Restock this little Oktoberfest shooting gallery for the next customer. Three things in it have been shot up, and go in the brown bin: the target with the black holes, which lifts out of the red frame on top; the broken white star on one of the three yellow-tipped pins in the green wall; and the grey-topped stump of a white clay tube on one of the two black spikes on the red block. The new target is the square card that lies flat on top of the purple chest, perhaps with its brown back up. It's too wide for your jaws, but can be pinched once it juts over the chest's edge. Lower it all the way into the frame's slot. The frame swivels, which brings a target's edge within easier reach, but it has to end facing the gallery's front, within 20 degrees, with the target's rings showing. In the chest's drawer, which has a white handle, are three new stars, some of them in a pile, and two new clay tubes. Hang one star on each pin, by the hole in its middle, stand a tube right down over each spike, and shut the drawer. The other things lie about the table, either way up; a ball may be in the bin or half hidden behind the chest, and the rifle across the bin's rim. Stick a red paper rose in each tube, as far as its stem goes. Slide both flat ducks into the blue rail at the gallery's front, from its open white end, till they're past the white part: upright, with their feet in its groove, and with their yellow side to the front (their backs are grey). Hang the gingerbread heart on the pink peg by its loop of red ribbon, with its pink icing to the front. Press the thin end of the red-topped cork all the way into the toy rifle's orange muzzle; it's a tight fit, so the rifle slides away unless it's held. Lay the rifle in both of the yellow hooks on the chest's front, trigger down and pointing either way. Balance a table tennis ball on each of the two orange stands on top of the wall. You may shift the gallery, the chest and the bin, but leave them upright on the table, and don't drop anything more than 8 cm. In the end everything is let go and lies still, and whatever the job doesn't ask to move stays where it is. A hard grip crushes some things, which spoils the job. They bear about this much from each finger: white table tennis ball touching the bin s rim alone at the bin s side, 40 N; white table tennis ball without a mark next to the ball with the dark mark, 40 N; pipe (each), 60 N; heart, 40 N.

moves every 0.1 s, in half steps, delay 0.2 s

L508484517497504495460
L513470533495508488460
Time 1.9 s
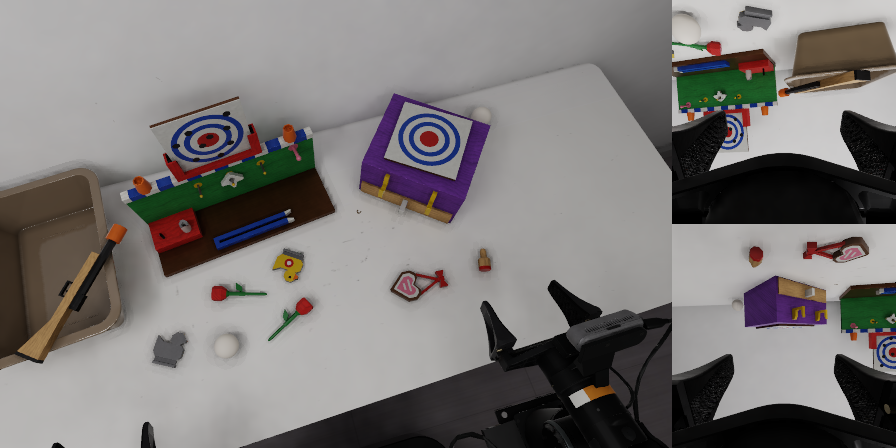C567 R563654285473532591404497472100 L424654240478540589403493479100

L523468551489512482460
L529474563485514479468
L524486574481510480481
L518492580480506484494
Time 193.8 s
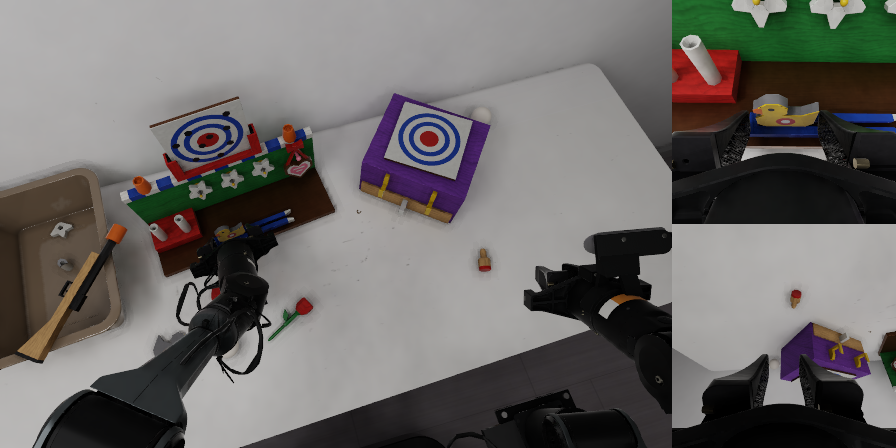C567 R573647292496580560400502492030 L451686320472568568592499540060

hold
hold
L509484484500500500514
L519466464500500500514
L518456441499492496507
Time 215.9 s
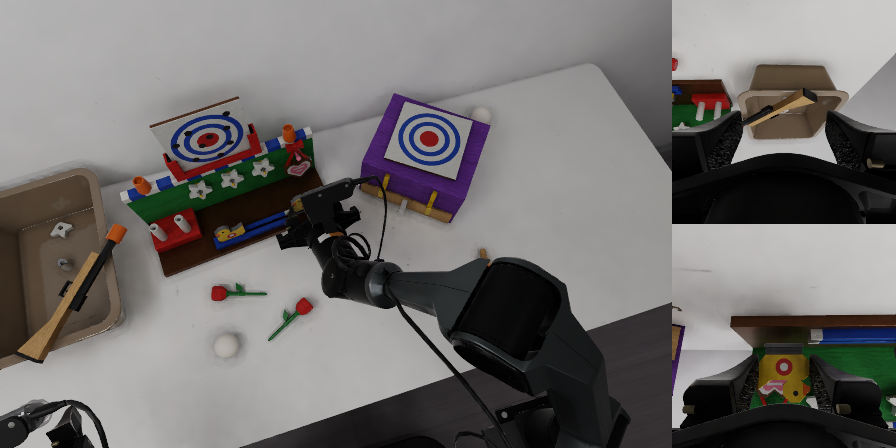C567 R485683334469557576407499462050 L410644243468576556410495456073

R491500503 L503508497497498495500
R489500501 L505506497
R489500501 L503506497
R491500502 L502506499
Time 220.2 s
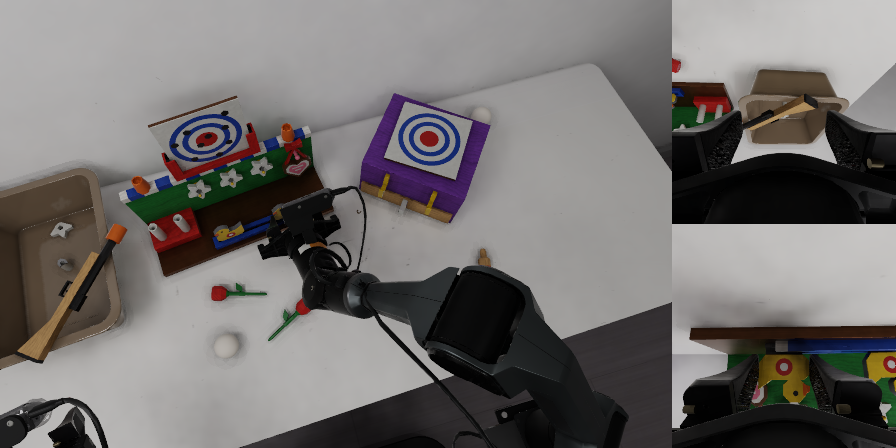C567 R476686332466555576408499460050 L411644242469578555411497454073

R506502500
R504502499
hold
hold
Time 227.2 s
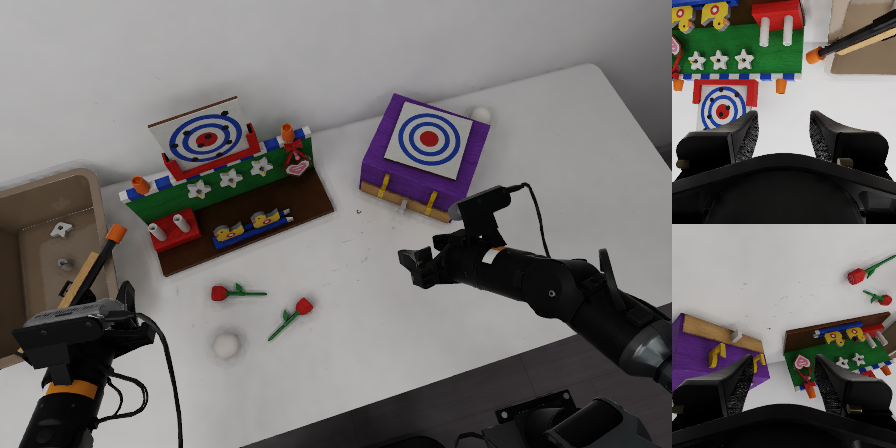C567 R530655303453576545415473456060 L424641285489543590401507484045

R575482485501516490500 L522466580531514501500
R556488485498512491500 L517470561525510501500
R559490484501514490500 L515472563524512503500
R567488484502518486500 L514474571526516504500
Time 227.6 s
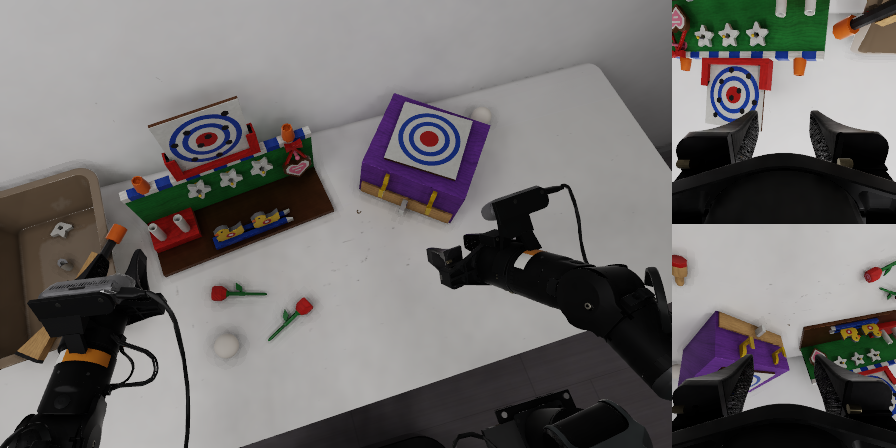C567 R541651302459577550411477461060 L427638296495531595401509492045

R580484484505522485500 L513472581530518505500
R558492486501516490500 L509476555524512503500
R560498480500516487500 L507480554524514503500
R566498476500518485500 L505484562524516505500
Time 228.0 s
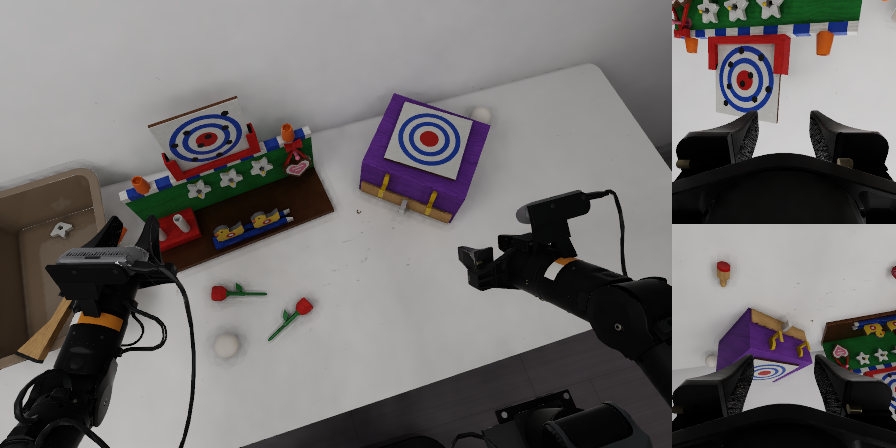C567 R552647301470577556406485470060 L431636308503520598400507502045

R573498474501522484500 L507486569525518505500
R552500480497516489500 L507486548520514504500
R542506477496514493500 L505488539516510503500
R535510475496512493500 L504488535512508501500
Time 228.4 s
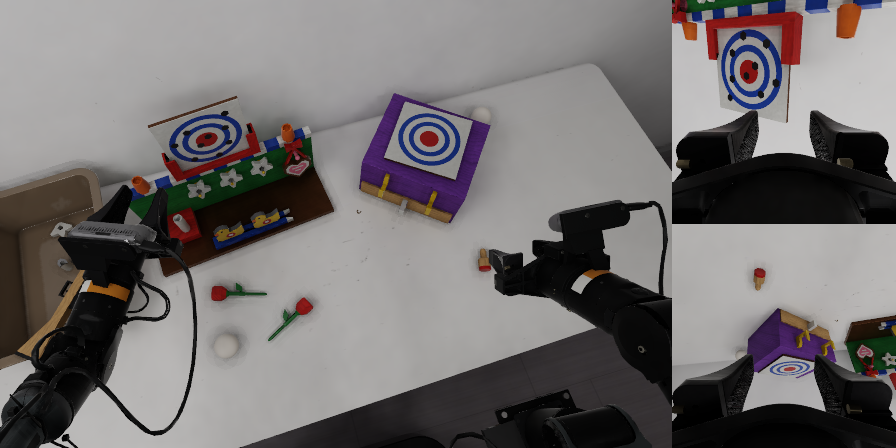C567 R561646299480578560403493477060 L432635318511510599401505510045

R533510474496512493500 L504488535510506501500
R530510477495510494500 L504490528508506500500
R525510480495508496500 L503490524508504502500
R520510483495506496500 L503492518508504502500
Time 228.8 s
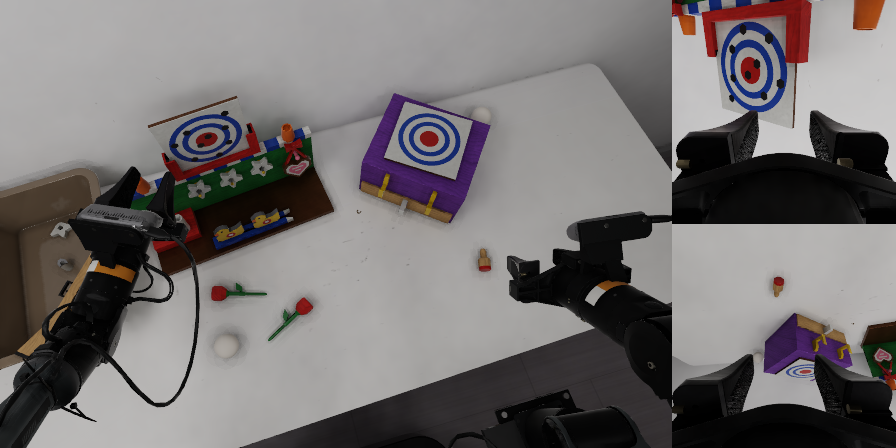C567 R568646296489578561401498485060 L434635325517504599401502517045

R515510484495506496500 L504490516506504502500
R515508484495506496500 L504490516506504502500
R515508484495506496500 L504490516506504500500
R515508486497506497500 L502492513506502500500
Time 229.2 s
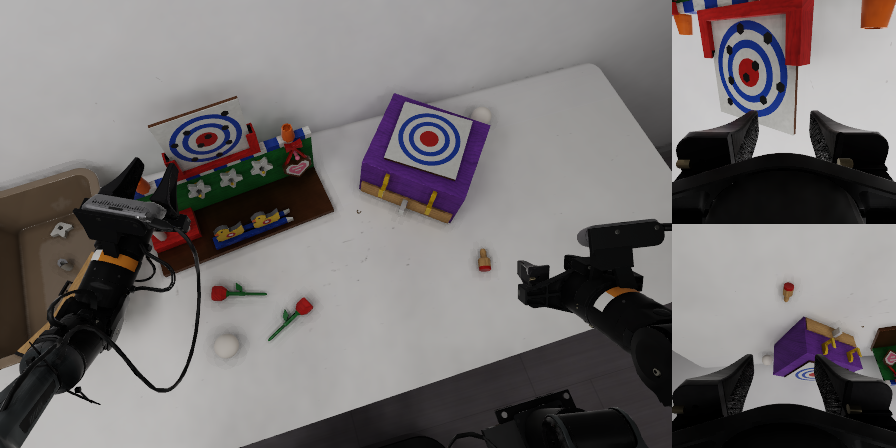C567 R571646294493579561401500489060 L434636329519503598402501519045

R510508488 L500492506
R505508491 L499490502
R502506492 L498488499
R500506494 L498488499
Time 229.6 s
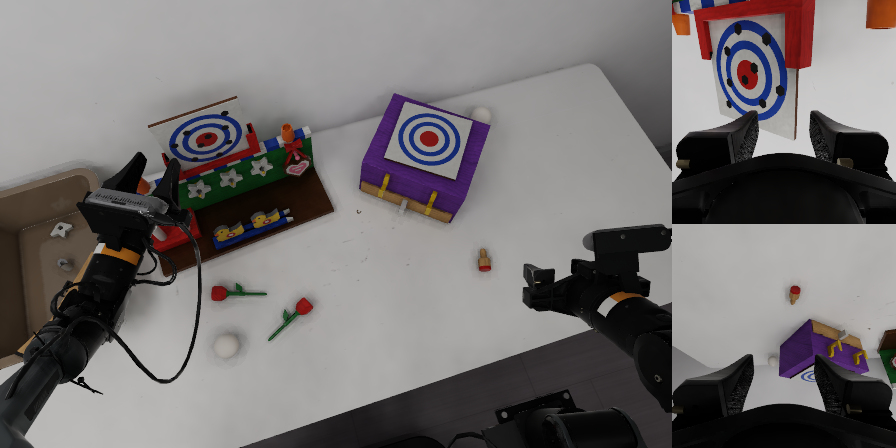C567 R573646293496579561400502491060 L434636331520502598402501520045

R500506494 L498488499
R500506494 L498488499
R500506494 L498490499
R499504496 L498492499
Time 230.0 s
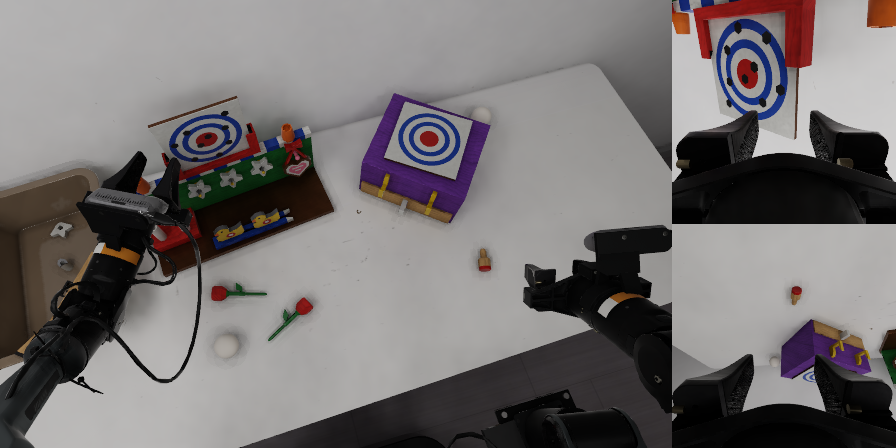C567 R573647292497580561400502492060 L435636331520501598402501520045

L498494499
L500496500
L500496500
hold
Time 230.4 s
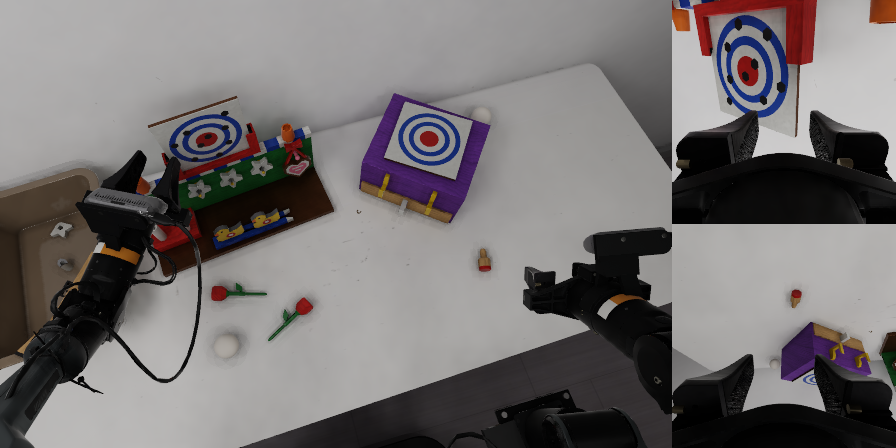C567 R573647292497580560400502492060 L435635331520500598402501520045

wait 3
L503496520
L505494539
L507500552
L511514555494500500500
L518522532492500498500
L524522509492500498500
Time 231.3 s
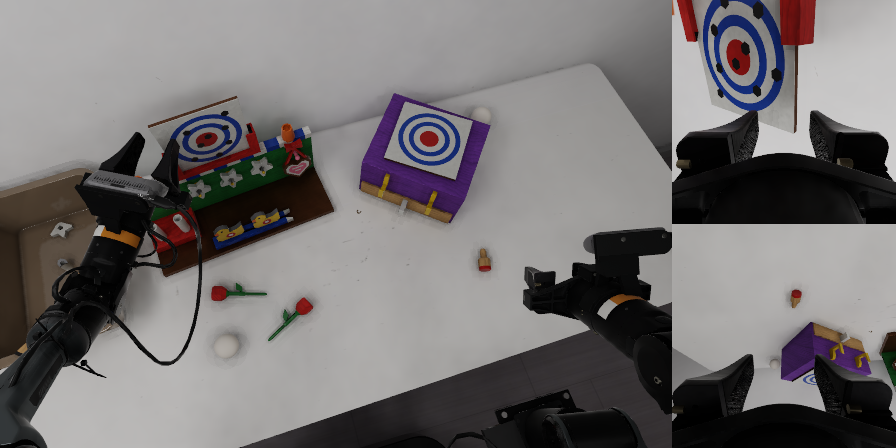C567 R573647292497580560400502492060 L435631336520497598402499520045

L530520490494500498500
L528520481494500498500
L526520476494498500500
L521516479
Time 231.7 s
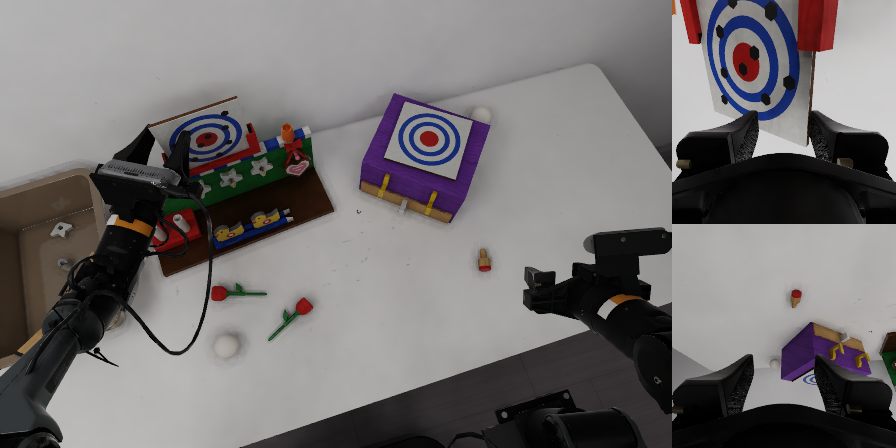C567 R573647292497580560400502492060 L438632340520497598402500520045

L526514483
L528514483
L532514484496504501500
L536514486496506501500
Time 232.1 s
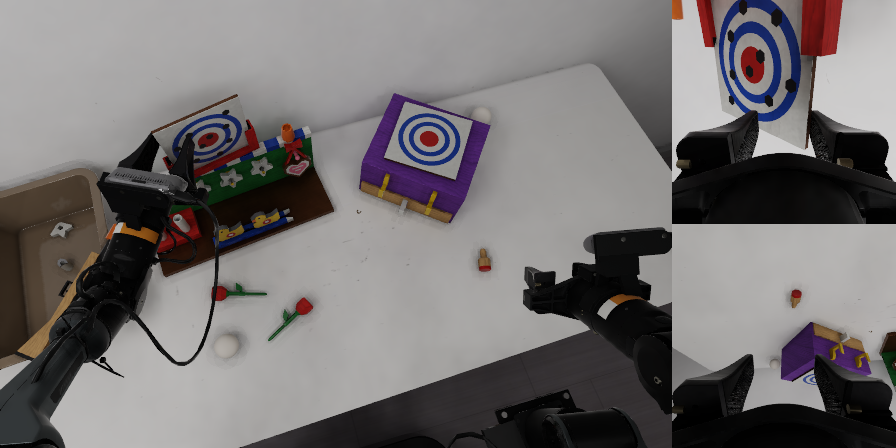C567 R573647292497580560400502492060 L440633337517498598402500517045

L538514484496506501500
L538514486496506501500
L537514488498508501500
L534514491498508501500
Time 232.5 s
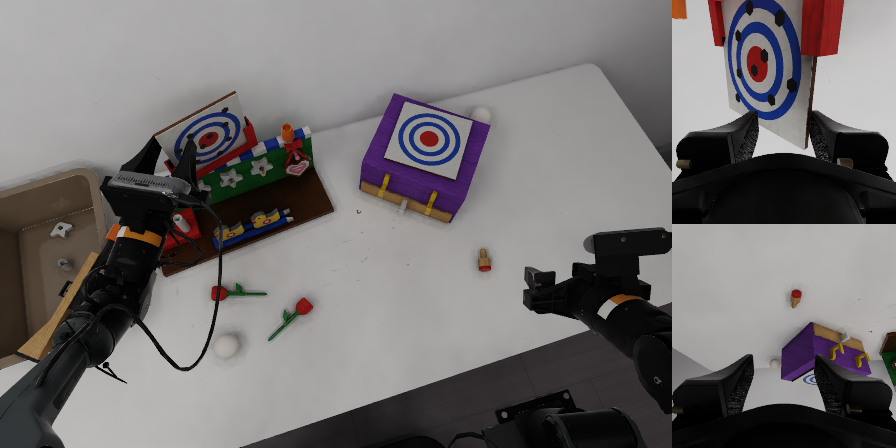C567 R573647292497580560400502492060 L441633336516498599401501516045

L532514491498508501500
L532514491498508501500
L532514491498508501500
L529512494495508503500
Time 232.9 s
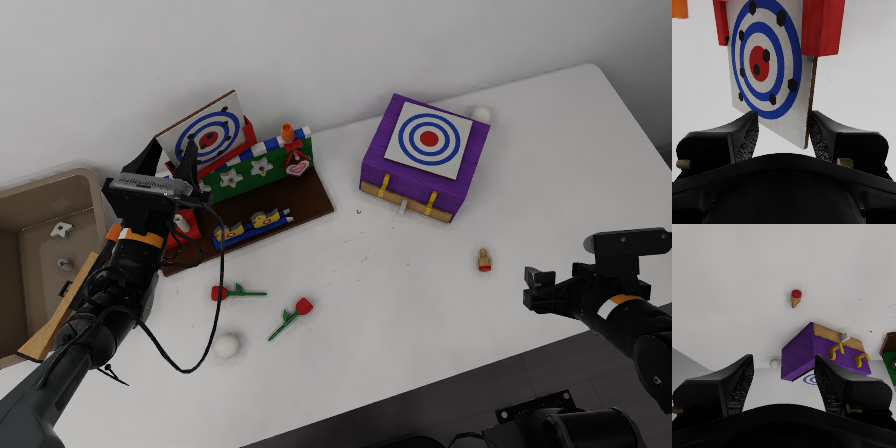C567 R573647292497580560400502492060 L441633335516498599401501516045

L518510497495506503500
L502506499
L490504499
L487504500
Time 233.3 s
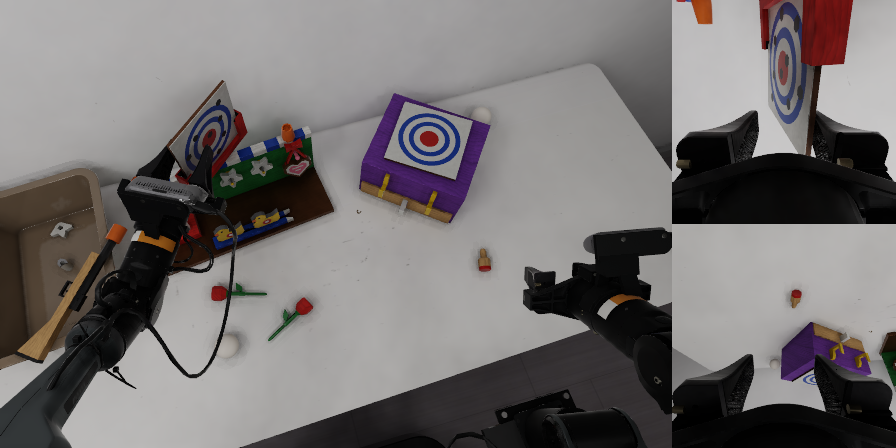C567 R573647292497580560400502492060 L447634335521499598402500521045

L487504500
L489504501
L489502501
L494500500
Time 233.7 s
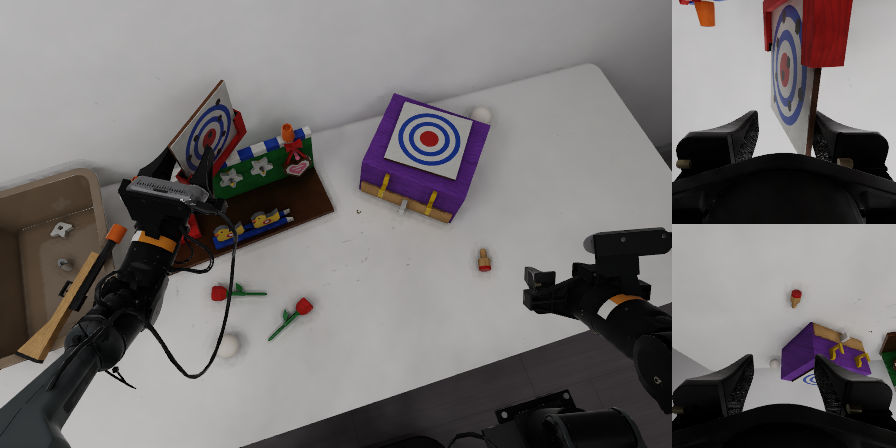C567 R573647292497580560400502492060 L447634334521500598402500521045

L494498500
L494498500
L496496501
L498496501
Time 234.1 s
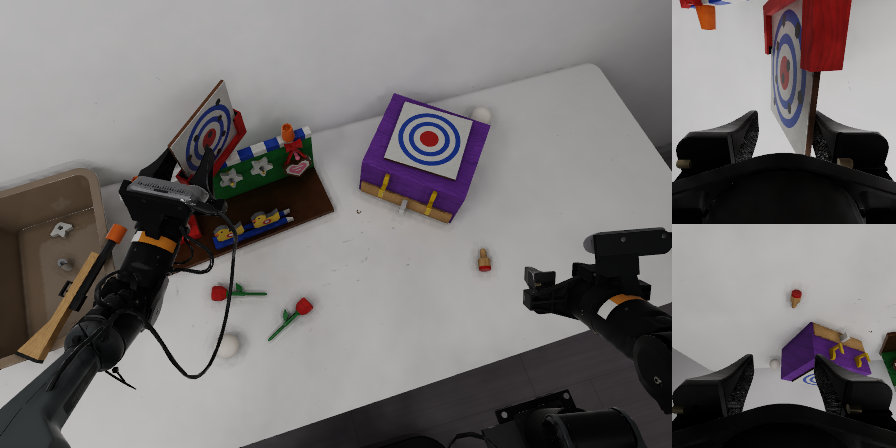C567 R573647292497580560400502492060 L447635334521501598402500521045

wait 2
L500498500502498499491
L500498500502498499491
L500498500502500501482
L502498501502500501482
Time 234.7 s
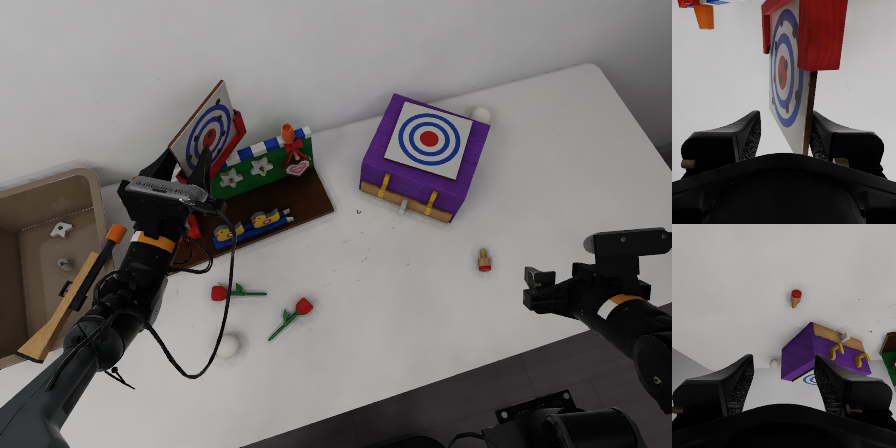C567 R573647292497580560400502492060 L446635334520501598402500520038

L504498499502500501482
L506500500502502501486
L506500500500502500488
L506500500500502500492
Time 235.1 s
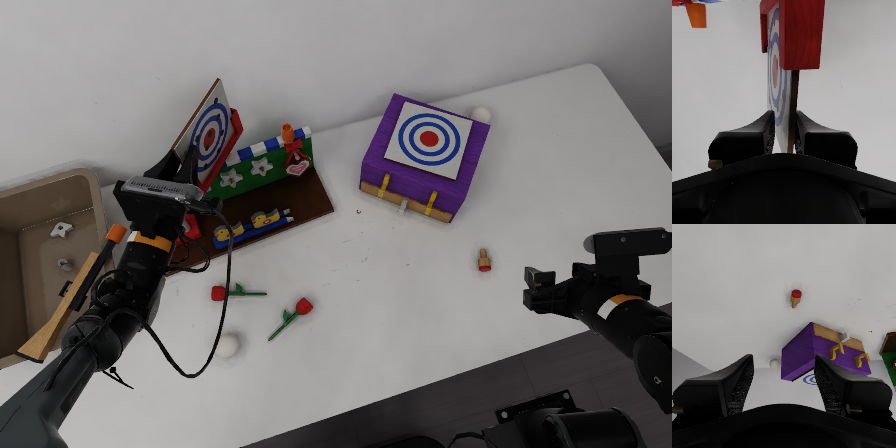C567 R573647292497580560400502492060 L445634335519500598402500519012

L502502501500502500494
L500502500500500500495
L500502500500500500495
hold
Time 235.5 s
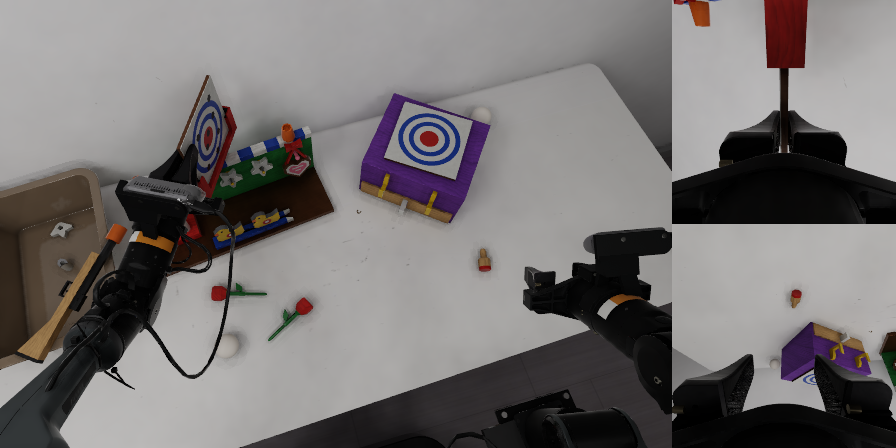C567 R573647292497580560400502492060 L446634334520500598402500520006

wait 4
L500488500
L498474499
L496460501
L494446500
L496434501
L498424499
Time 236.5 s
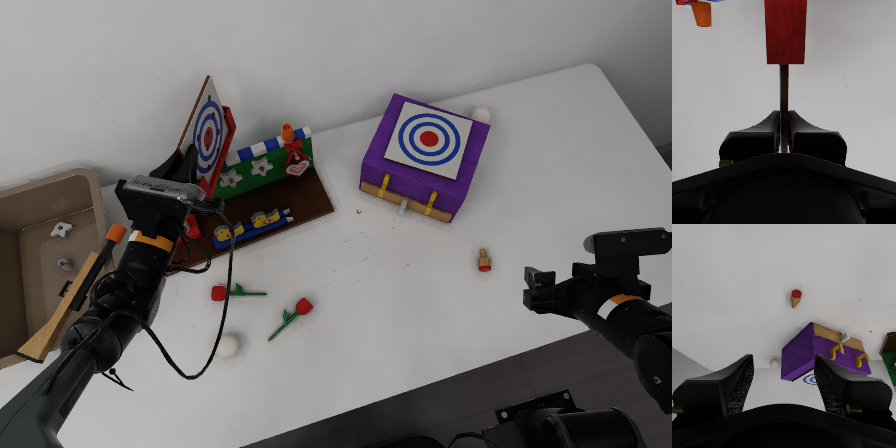C567 R573647292497580560400502492060 L446634334520502598402500520006

L498418499
L498418501
L471432493500488492495
L444442485496480486495
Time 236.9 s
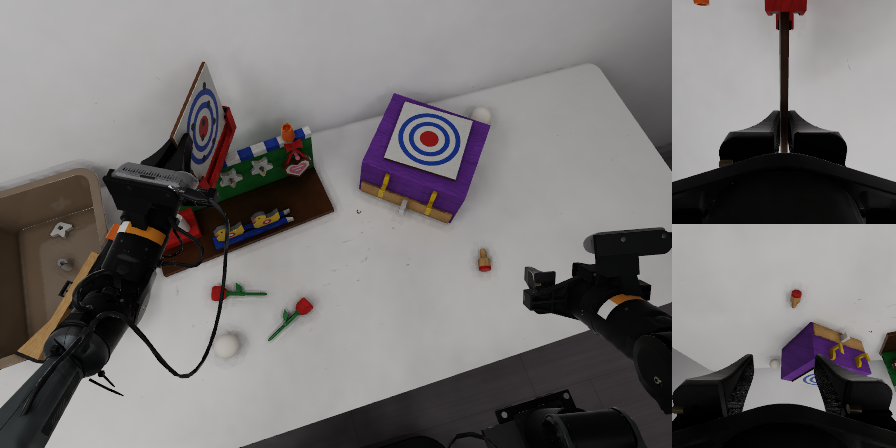C567 R573647292497580560400502492060 L446627334520502598402500520006

L418458480492472483495
L403476475489466480495
L409492477489468482495
L412502474489470482495
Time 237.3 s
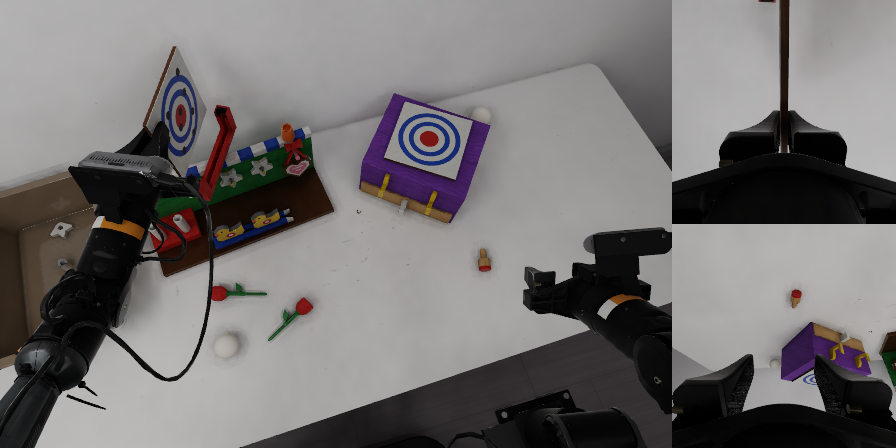C567 R573647292497580560400502492060 L441619333514503599401504514006

L410504471489470482495
L416504473491472483495
L415506471489470482495
L414508468489470480495
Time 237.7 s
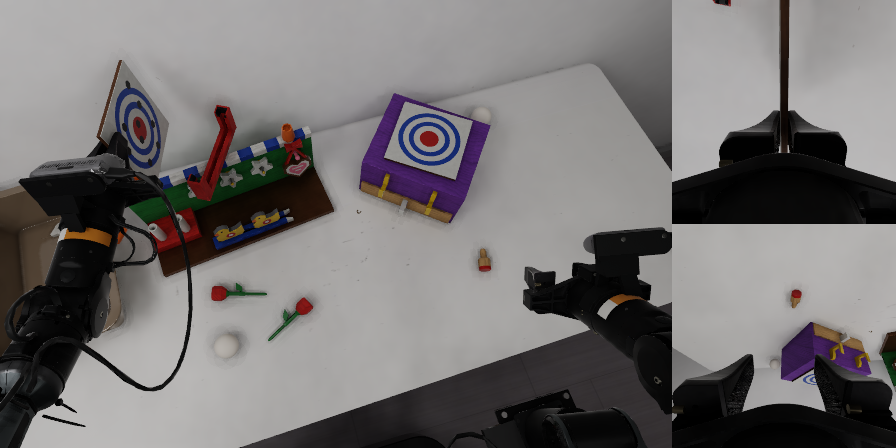C567 R573647292497580560400502492060 L425620328496510599401515495006

L421508470489472482495
L420512468489472480495
L420516466487472480495
L429514466489474482495
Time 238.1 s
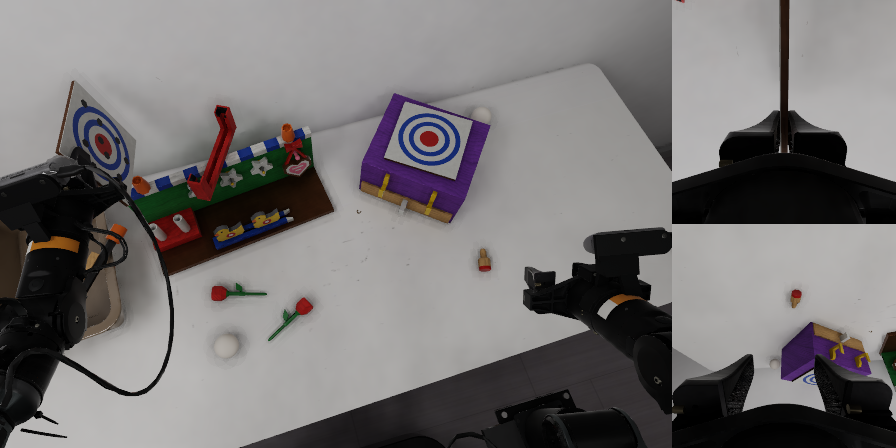C567 R573647292497580560400502492060 L414622325484516597405523480006

L427518464489474480495
L426520461488474478495
L435518466490476478495
L436522464488476476495
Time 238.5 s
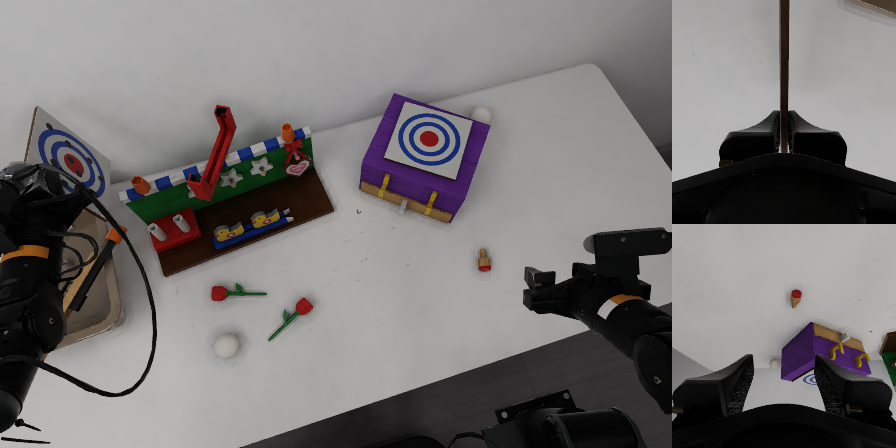C567 R573647292497580560400502492060 L401627319471526592412532463006

L434524462489476474495
L445516469492480479495
L443518468493480475495
L441522468493478469495
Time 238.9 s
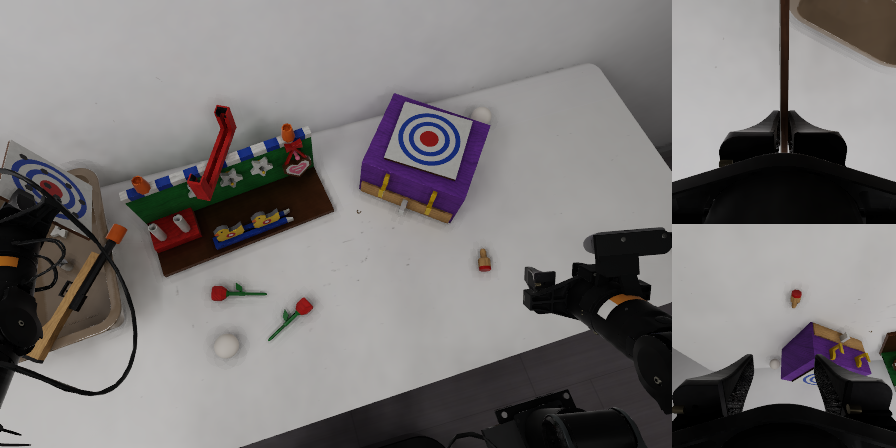C567 R573647292497580560400502492060 L391633313463538585423539449006

L453514476495480474495
L453522476494482471495
L452532473493482467495
L446542470494480458495
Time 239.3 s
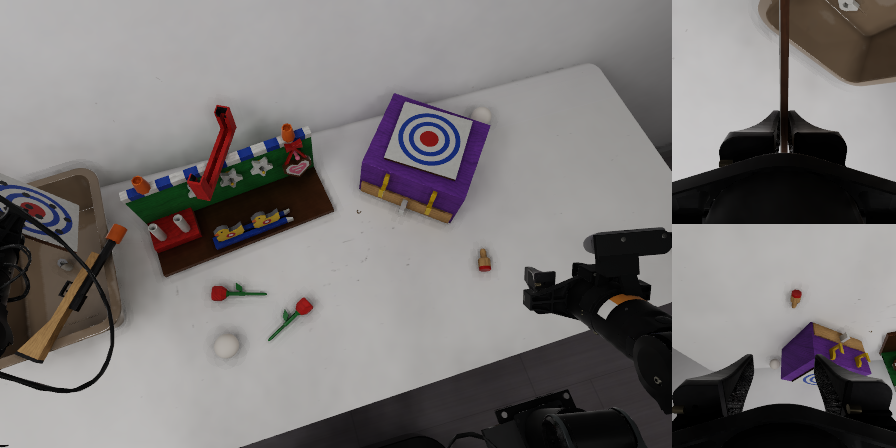C567 R573647292497580560400502492060 L383637308460547579435546439006

L448546470495480453495
L457544477498486451495
L466540482502488451495
L472538488504490451495
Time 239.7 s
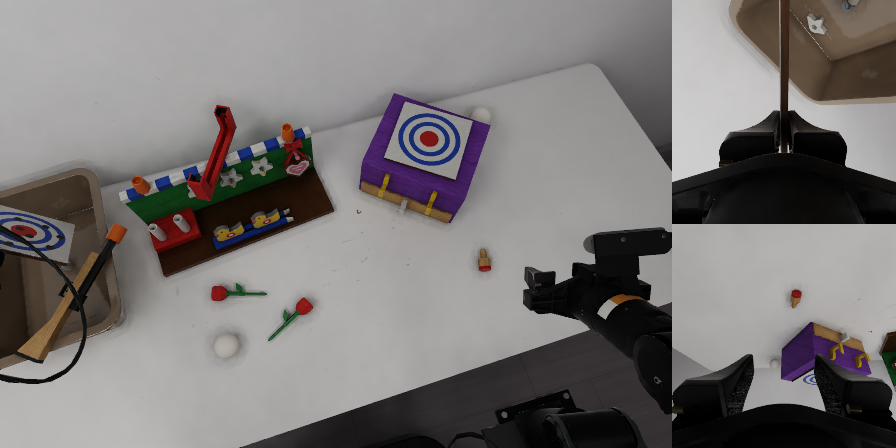C567 R573647292497580560400502492060 L375644303461558572452554430006

L478538491506490452495
L485534495510492451495
L488532499513494450495
L491534503517496451495
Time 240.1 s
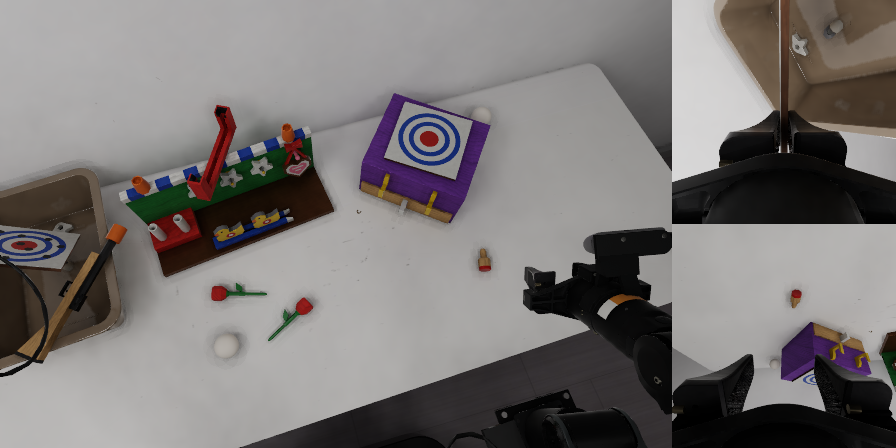C567 R573647292497580560400502492060 L369653299473568569477565427006

L493536508521496452495
L499538512519498464495
L502534513516500475495
L505528512513502485495
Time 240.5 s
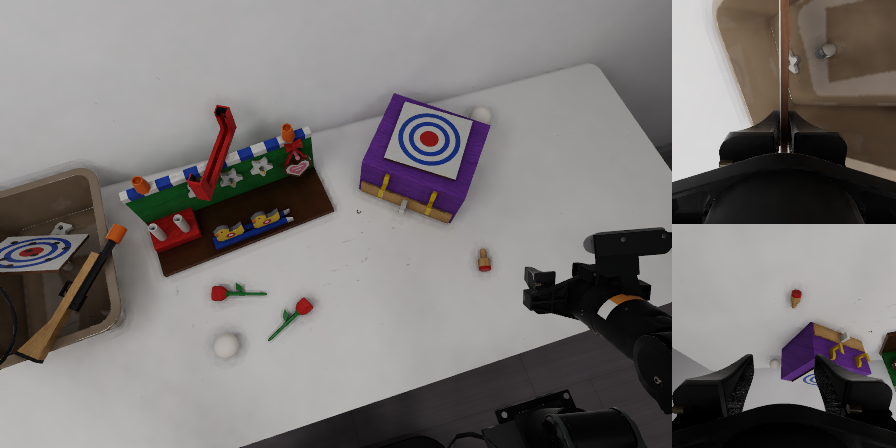C567 R573647292497580560400502492060 L366662298486568572500572431006

L508524509510502488495
L508514507509502492495
L508510507508504494495
L507508506507504496495
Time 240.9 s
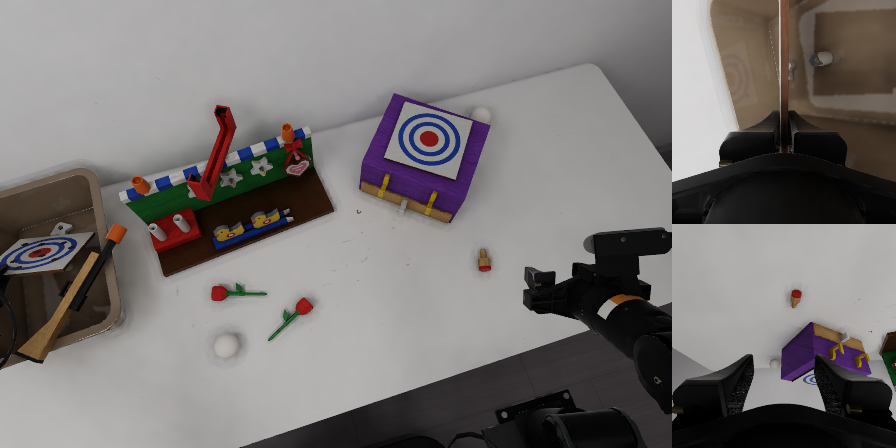C567 R573647292497580560400502492060 L365668299489566574506575434006

L507510504506504495495
L507510504506504495495
L507510504506504495495
L507510504506504495495
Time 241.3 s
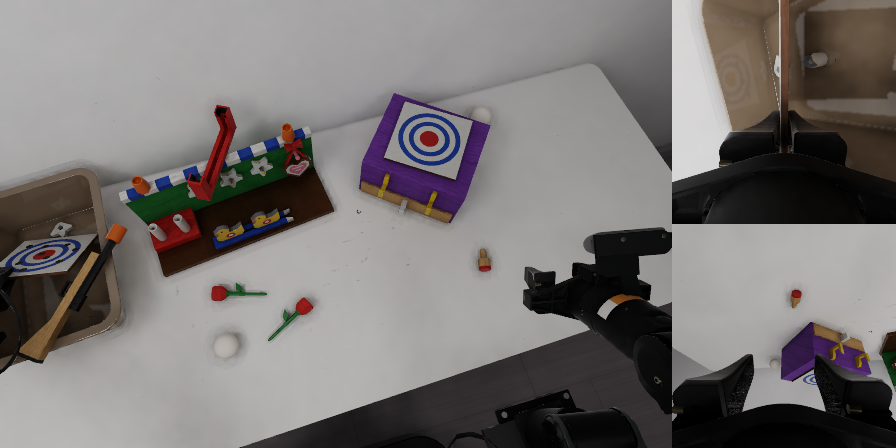C567 R573647292497580560400502492060 L365671299490566574506575434006

L509504505506502495495
L508498507506502495495
L507494506507502496495
L507492506506504495495
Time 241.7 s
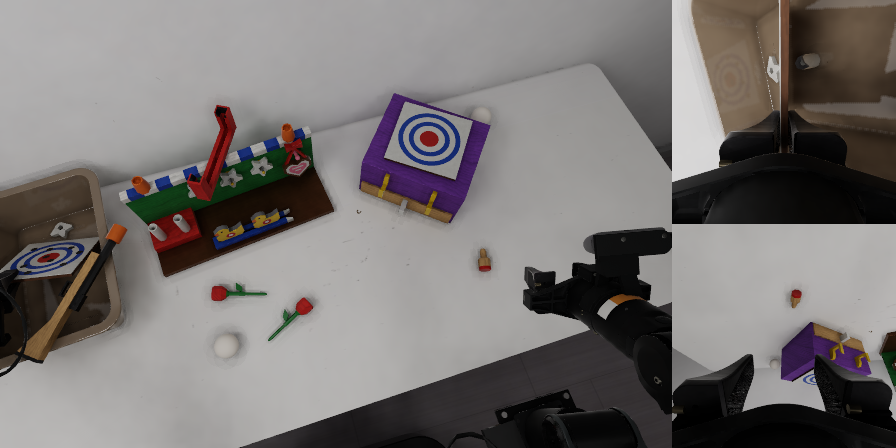C567 R573647292497580560400502492060 L365674298490566574507575434006

L508492507505504497495
L508492507506504495495
L507492506505504497495
L505492506
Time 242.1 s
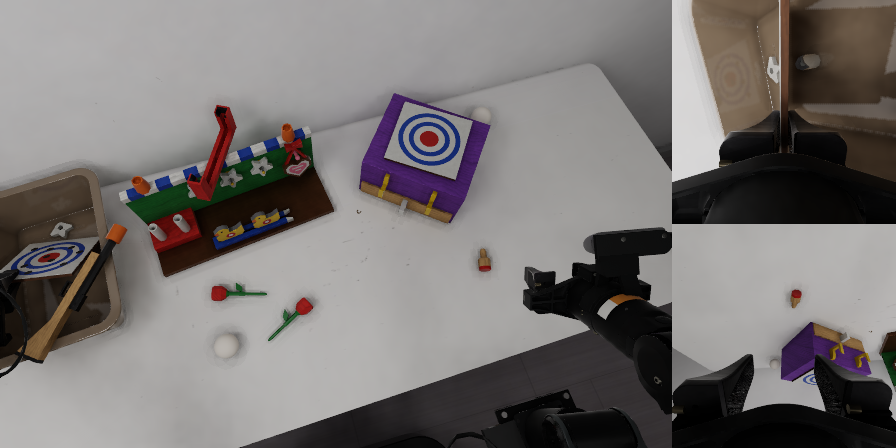C567 R573647292497580560400502492060 L366674299490566574507575434006

L501496502
hold
hold
L498498499500500500517
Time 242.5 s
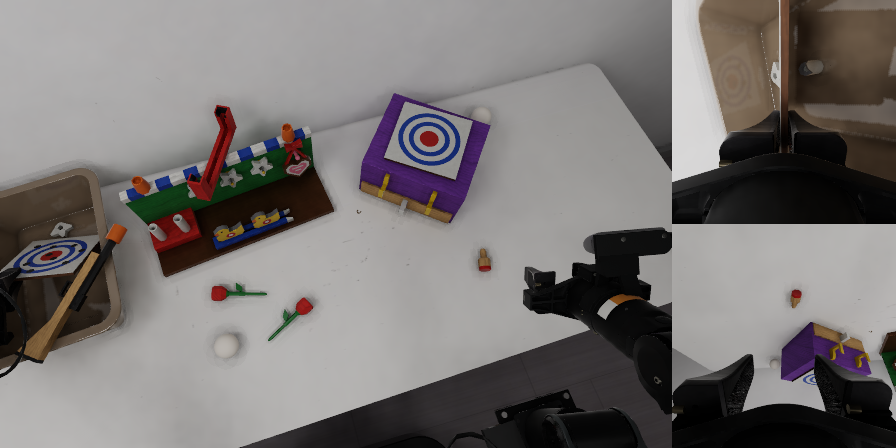C567 R573647292497580560400502492060 L367673299492565576507576436006

L500500500500500500517
L500500500500500500512
L500500500
hold
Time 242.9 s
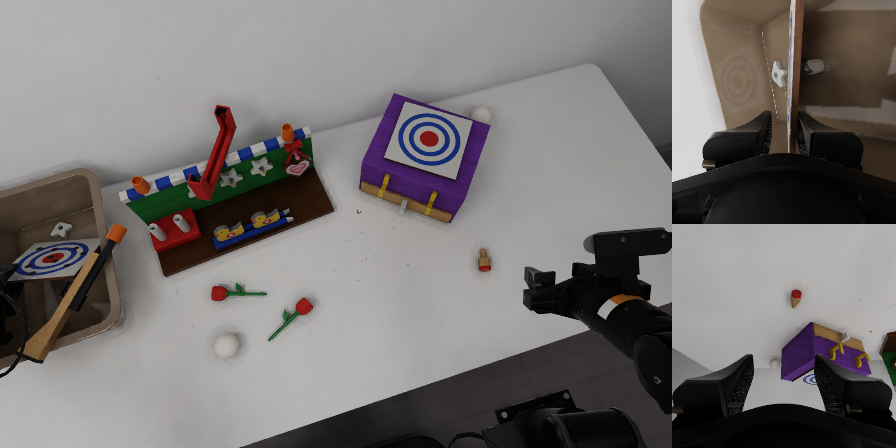C567 R573647292497580560400502492060 L366673299492565576507576436021

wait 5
R500500500500500500492 L501484482
R500500500500500500492 L505468462
R500500500500500500485 L507444450
R500500500500500500485 L509428448
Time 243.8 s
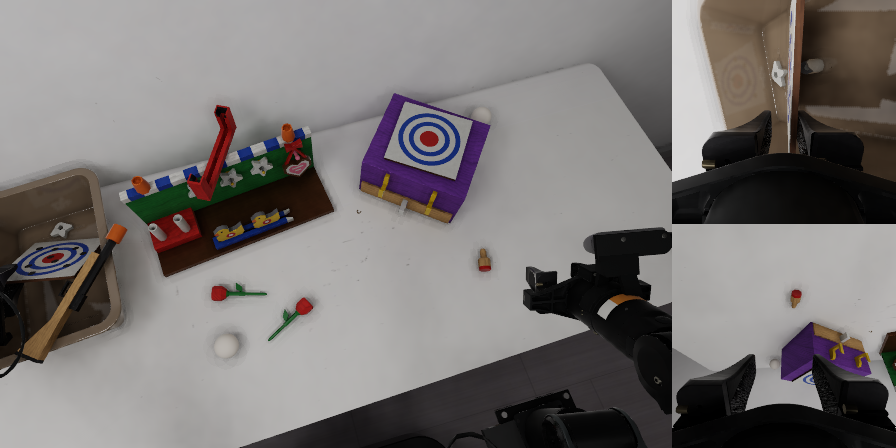C567 R573647292497580560400502492055 L366672298492565576507576436021

R500500500500500500485 L508436459
R500500500500500500485 L526446455494506507500
R500500500500500500485 L542452450490514514500
R500500500500500500485 L543462454487516515500
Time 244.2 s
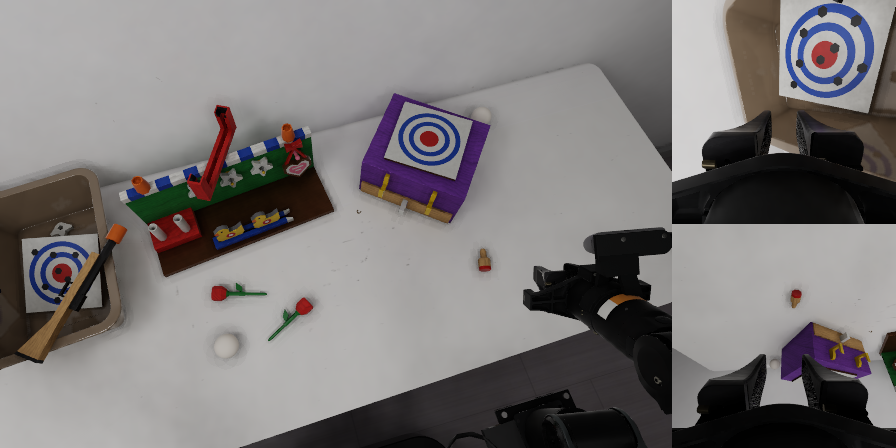C567 R573647292497580560400502492032 L367661291492564577506577437021

R494486519497492497486 L552468453486520519500
R488472540495486494489 L559474449482524524500
R489470538497486495493 L550484458486518519500
R485476552493482494500 L547488462486518519500
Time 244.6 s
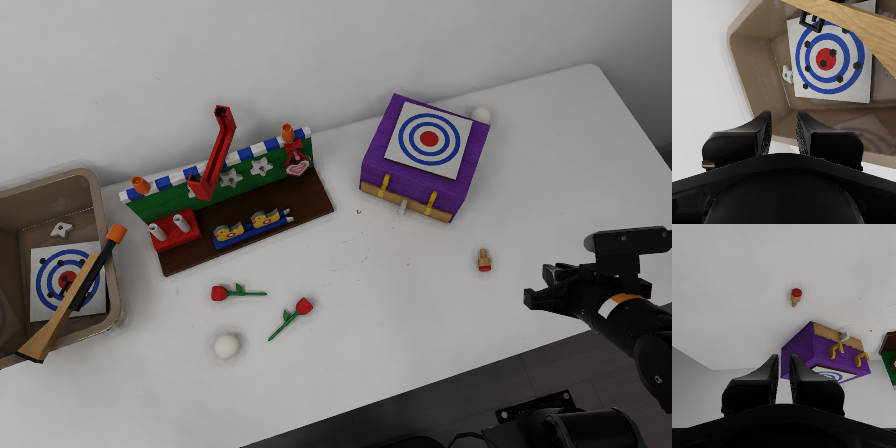C567 R573647292497580560400502492011 L372654285493566574495574433021

R481480565488478492500 L549490460486518521500
R479480571486478490500 L549490460487520521500
R479486577486476490500 L549492460487520521500
R479496579486474490500 L547492460487518521500
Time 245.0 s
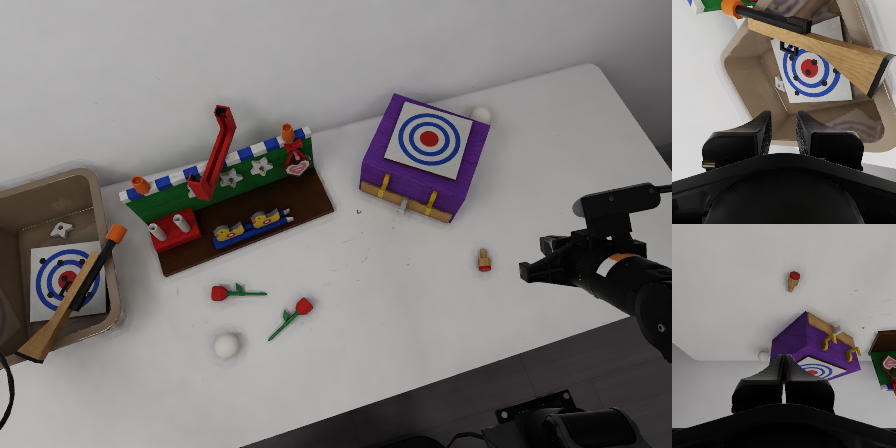C567 R570641302493582556402506480000 L381650278492571570477567429021

R477500585486472490500 L548494458487520523500
R482504561489478495500 L534498468490514518500
R481504563491478495500 L534498468490514518500
R479506571492476493500 L537498467490514520500
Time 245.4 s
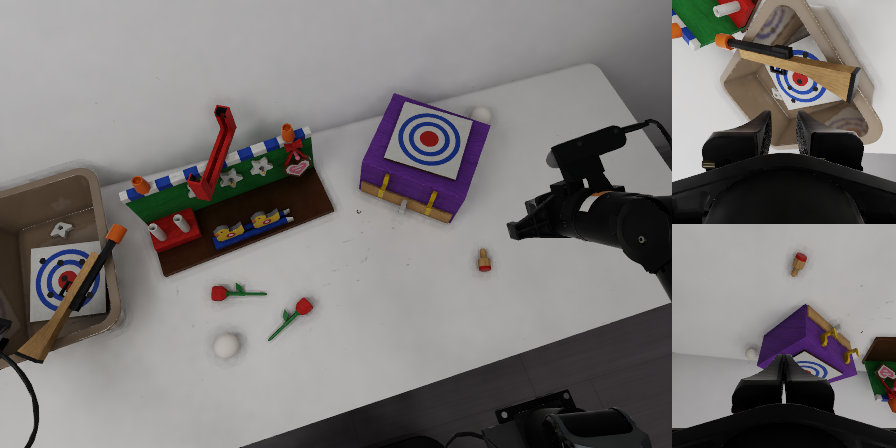C567 R568641314492587549406509468000 L387648272491574567464560429021

R476508582492472493500 L541496460489516522500
R483508564493478494500 L530498469490512518500
R479508563497478495500 L530500469490512518500
R478510568497476495500 L533500466490514518500
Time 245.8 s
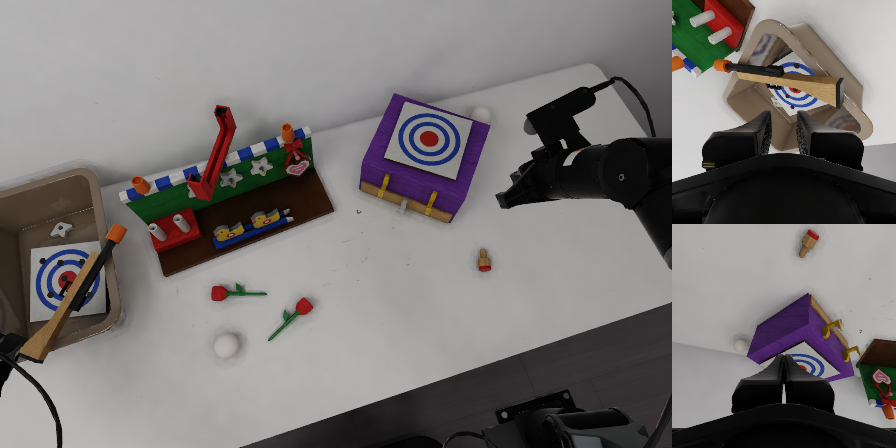C567 R564641326488589544412511454000 L394646266489577563450551430021

R474510582499472496500 L539500461491516522500
R479510563499476498500 L530500469493512517500
R477510562499476498500 L529502471492514519500
R476510568501474496500 L530502469492514519500
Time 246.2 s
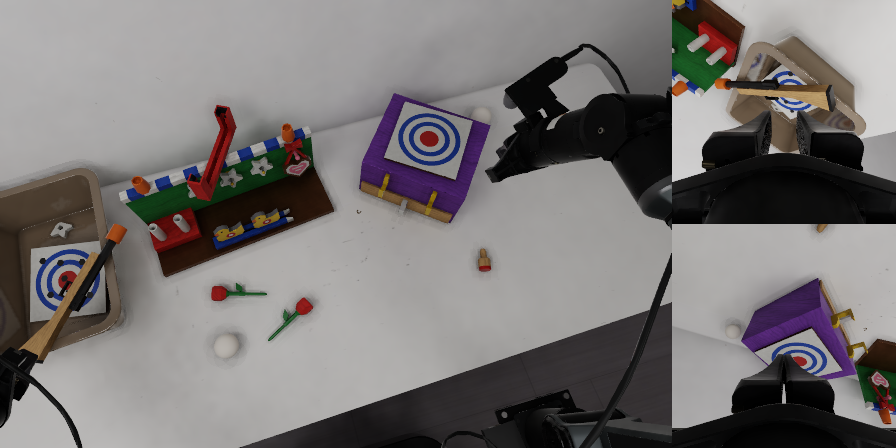C567 R561643338485590541418513444000 L399645261486578561440542432021

R472512581503470497500 L534502464491518522500
R478512560502476499500 L525502472493514517500
R476514560502476499500 L522504475493514517500
R472516567505474497500 L524504474492514519500
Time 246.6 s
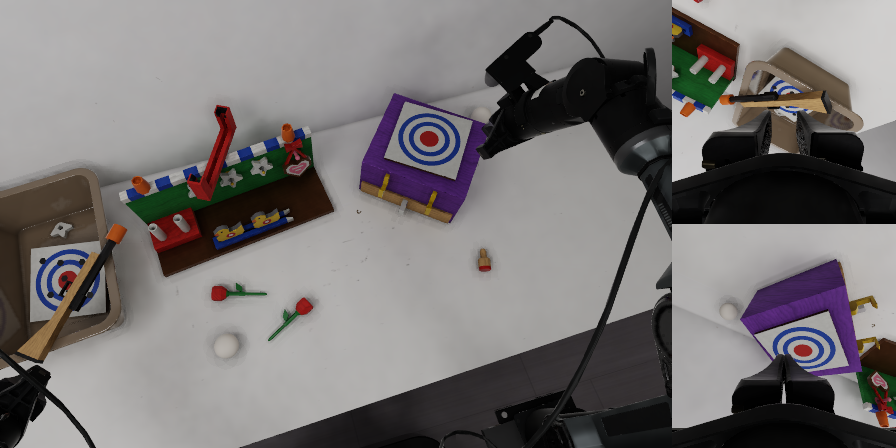C567 R558644349482590540427515433000 L404645256484579559430533437021

R468516578507470498500 L527504471492518521500
R475516557504476499500 L519504477493512517500
R473520557506476500500 L513504477493514517500
R469524562507472498500 L512504474492514521500
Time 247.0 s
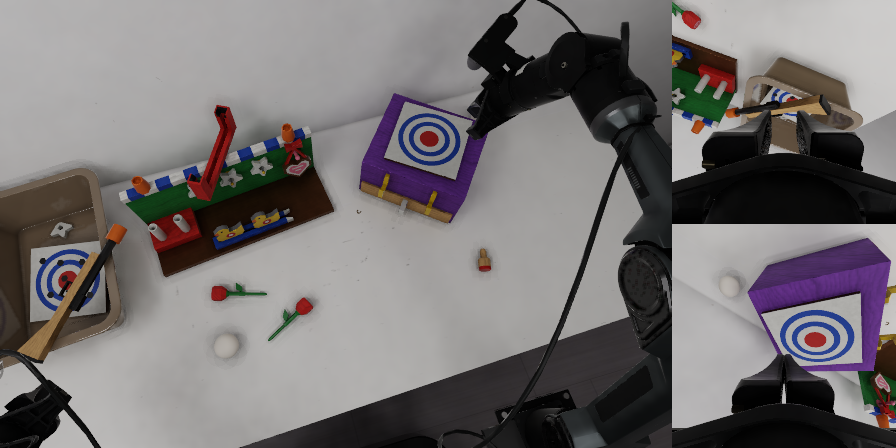C567 R554646361477589540437518424000 L408645252481580557422523442021

R467528568509470498500 L512504474491516522500
R473524548504476499500 L508504479493512517500
R477526537504480501500 L504504480495510515500
R480526532502482501500 L501504482498508514500
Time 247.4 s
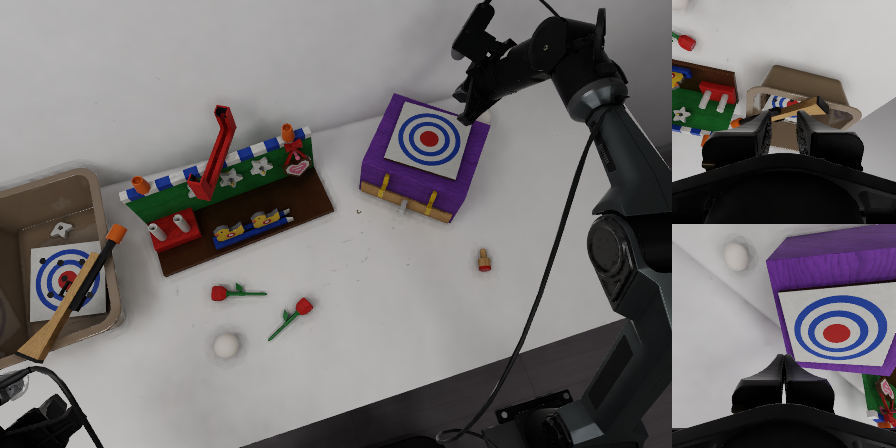C567 R550650371473587541449523417000 L411645248478580555415512448021

R481526528504484499500 L501504484497508516500
R483526522502486499500 L500504485496506513500
R486522519502488501500 L498502487497506512500
R486516519502490501500 L497502489499504510500
